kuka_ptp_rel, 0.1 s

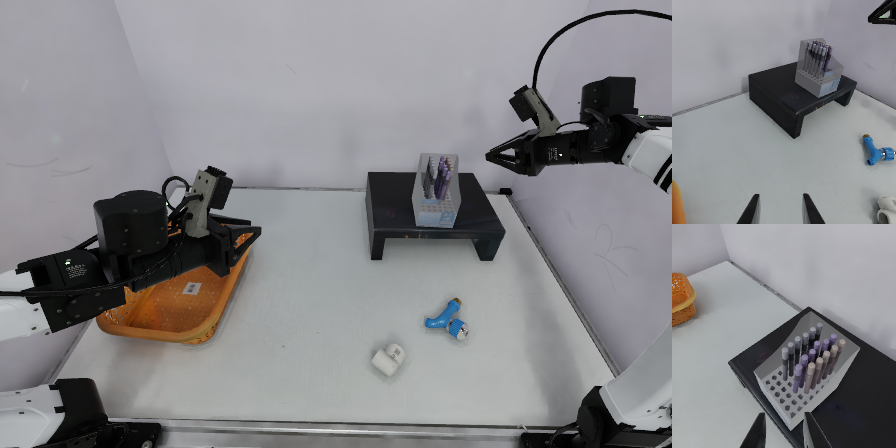R joints -2 94 92 -37 -46 -27, 441 -299 328, 57 69 -44, 76 -65 -4, 22. L joints -47 53 41 -2 -6 -7, 250 159 284, 74 -63 -26, -63 -77 8, 26. Camera -169 10 668, 75 1 -66, 2 -100 1

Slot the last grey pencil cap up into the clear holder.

R: GRIP(22.2)
